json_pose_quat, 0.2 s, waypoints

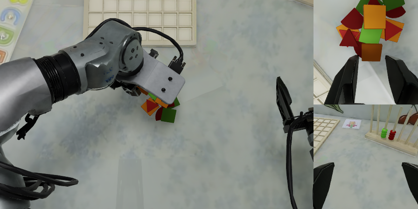R 275 -232 110, 93 19 -32, 19 -98 -1, 82. L 274 40 32, -14 -16 -98, -86 50 5, 32. Camera 151 5 686, 13 1 -99, 3 -100 0
{"right": {"position": [0.275, -0.232, 0.110], "rotation": [0.061, -0.807, -0.077, -0.582], "gripper": 0.082}, "left": {"position": [0.274, 0.040, 0.032], "rotation": [0.102, 0.497, -0.861, 0.033], "gripper": 0.032}}

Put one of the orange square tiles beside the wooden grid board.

{"right": {"position": [0.274, -0.233, 0.109], "rotation": [0.061, -0.808, -0.078, -0.581]}, "left": {"position": [0.273, 0.038, 0.026], "rotation": [0.101, 0.498, -0.861, 0.029], "gripper": 0.031}}
